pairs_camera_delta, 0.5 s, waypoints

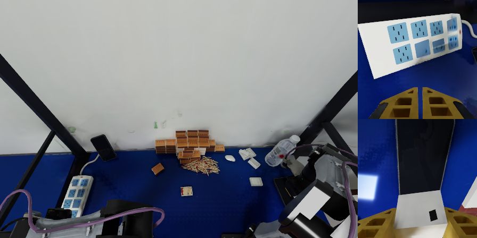R 472 286 669, 13 71 70, 98 -20 2, 37. L -395 342 587, -23 16 96, 14 -97 19, 0. Camera 794, 0 -64 -76

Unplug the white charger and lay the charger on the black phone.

R: position x=+19 y=+18 z=+7 rotation rx=-3.4 ry=+1.2 rz=-0.4 grip=-37 | L: position x=+0 y=+0 z=+0 rotation rx=+0.0 ry=+0.0 rz=+0.1
